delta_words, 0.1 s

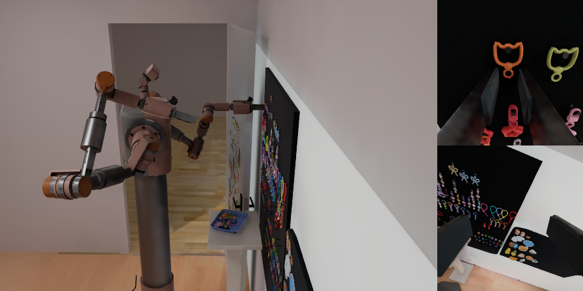R -96 372 1279, 93 35 11, 22 -27 -94, 78. L 235 525 2024, 100 0 -1, -1 0 -100, 20. Camera 2194, 0 34 94, 100 0 0

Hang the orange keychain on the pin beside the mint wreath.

L close 20
